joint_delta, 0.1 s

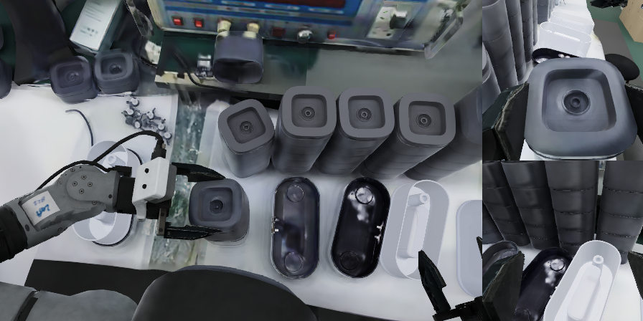R joints 16 -15 -70 -40 23 48 80, 166 -273 178, 88 39 -28, 39 -92 -6, 80. L joints -29 105 -54 -37 -73 -20 -37, 174 57 183, 11 -97 -23, -98 -15 15, 71. Camera 105 10 708, 25 4 -97, 18 -98 0

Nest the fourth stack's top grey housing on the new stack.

L497512503471534514541489
